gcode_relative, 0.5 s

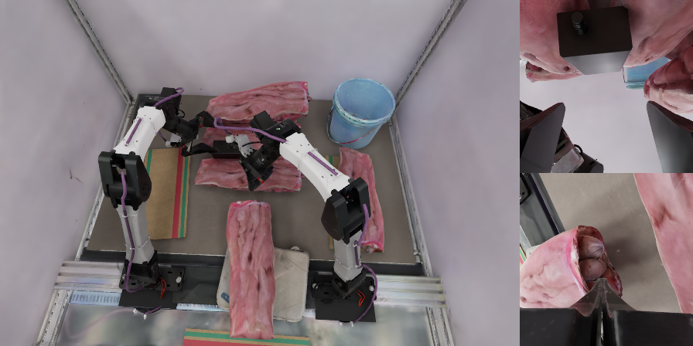R 265 -2 167, -21 57 -80, 79 -38 -48, 0. L 439 128 167, 5 -68 -73, 100 -3 9, 89. Camera -110 -48 968, 47 2 -88, 4 -100 0

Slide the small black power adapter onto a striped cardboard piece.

T1 G91 G1 X0.4 Y-9.0 Z-38.1 A0.2 B10.3 C-2.0 S0.0
T2 G91 G1 X-0.2 Y0.1 Z-0.8 A0.1 B-0.1 C-0.2 S89.0
